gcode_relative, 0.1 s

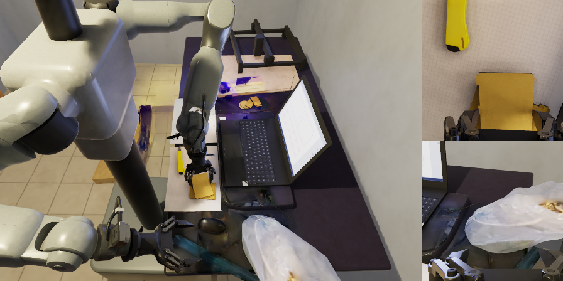R 301 -331 202, 80 22 -56, 27 -96 1, 89. L 293 -59 23, 6 -19 -98, 95 31 0, 71. Camera 345 -538 901, -2 62 -78, 100 3 0

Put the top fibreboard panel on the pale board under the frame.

T2 G91 G1 X2.7 Y11.9 Z7.2 A-0.2 B-0.5 C3.3 S59.8
